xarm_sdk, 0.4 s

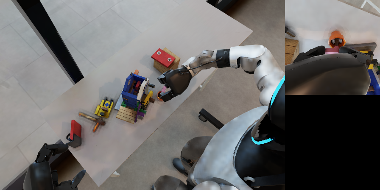R 288 -103 57, 37 16 -91, -30 95 5, 28, tips -20 70 129, -22 104 124, -51 43 53. L 295 280 221, -1 -77 -64, 99 -10 10, 65, tips 22 39 129, 20 110 127, 47 33 51. Camera 134 191 719, 28 -30 -91, -73 -68 0
right.set_servo_cartesian([288.1, -102.6, 57.5, 177.0, 23.7, -163.8])
right.set_gripper_position(238)
right.move_thumb(-20.4, 69.9, 129.1)
right.move_index(-21.7, 104.4, 123.7)
right.move_middle(-50.6, 42.7, 53.3)
left.set_servo_cartesian([295.1, 279.9, 221.1, 170.9, 49.9, 77.2])
left.set_gripper_position(565)
left.move_thumb(21.8, 39.3, 128.6)
left.move_index(20.4, 110.0, 127.1)
left.move_middle(47.2, 33.2, 50.8)

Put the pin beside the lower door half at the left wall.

right.set_servo_cartesian([288.6, -103.3, 84.5, 177.0, 23.7, -163.7])
right.set_gripper_position(63)
right.move_index(-21.8, 104.7, 123.7)
left.set_servo_cartesian([295.2, 279.9, 221.1, 170.9, 49.9, 77.2])
left.set_gripper_position(615)
left.move_thumb(21.8, 39.7, 128.6)
left.move_index(20.3, 109.4, 127.0)
